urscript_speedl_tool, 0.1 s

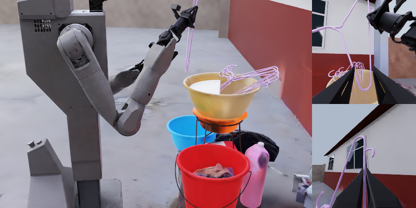R 189 145 1728, 63 -65 42, 59 6 -80, 6. L 95 376 1782, 84 -48 -26, -31 -3 -95, 45. Camera 1090, 0 34 94, 100 0 0

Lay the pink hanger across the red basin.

speedl(in_tool([0.003, 0.143, 0.010, 0.54, 0.14, 0.35]), a=5) # right
rq_move(255) # right
speedl(in_tool([-0.023, -0.090, -0.063, 0.05, -0.17, 0.02]), a=5) # left
rq_move(124) # left
